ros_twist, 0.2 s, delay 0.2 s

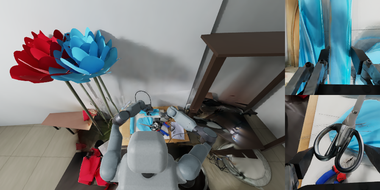R 473 -68 109, -13 56 -82, 98 22 -1, 84. L 690 -43 37, 20 -39 -90, -98 -3 -21, 34. Camera -125 0 1259, 68 4 -73, 3 -100 -3

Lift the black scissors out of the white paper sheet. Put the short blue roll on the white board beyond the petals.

right_twist: {linear: {x: 0.007, y: 0.031, z: 0.004}, angular: {x: -0.01, y: -0.02, z: 0.19}}
right_gripper: {position: 0.044}
left_twist: {linear: {x: -0.003, y: 0.002, z: -0.019}, angular: {x: 0.00, y: 0.00, z: 0.00}}
left_gripper: {position: 0.000}
